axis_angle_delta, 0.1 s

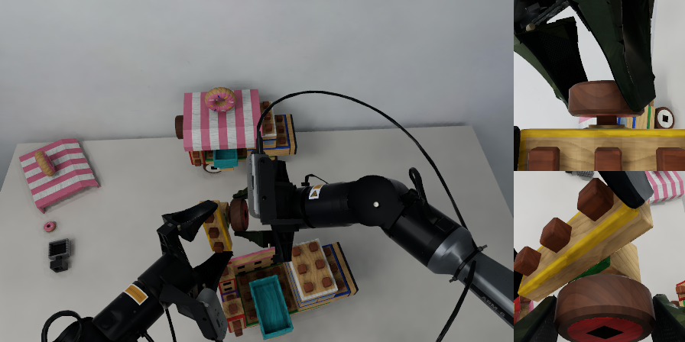R 281 23 256, 26 74 -62, 92 0 39, 51. L 252 65 257, 74 -65 -18, -36 -16 -92, 95. Camera 14 15 800, 54 -3 -84, -5 -100 0

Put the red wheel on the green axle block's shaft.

right position: -0.4 0.6 -0.1; rotation: 0.31 -0.02 -0.95 1.6; gripper: 1.1
left position: -0.1 -0.5 0.8; rotation: -0.37 -0.89 -0.28 1.6; gripper: 5.4
